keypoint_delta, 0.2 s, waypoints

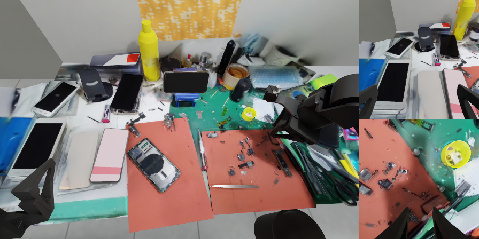R 283 346 190, -12 98 16, 54 -7 84, 29. L -250 274 62, -8 35 93, 100 0 8, 99. Camera 422, 6 85 52, 100 -7 0

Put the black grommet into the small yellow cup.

R501502494507501481497502497
